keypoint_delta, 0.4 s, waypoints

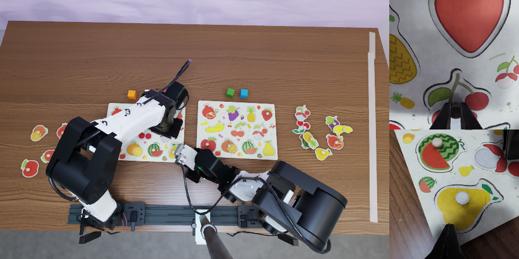R -37 776 125, -70 61 37, 46 -2 89, 0. L -88 773 223, -1 100 0, 94 1 -33, 11. Camera 795, 1 96 29, 100 -1 0

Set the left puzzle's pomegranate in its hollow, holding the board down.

R506508496509514493509515493 L501494500512500495487499504
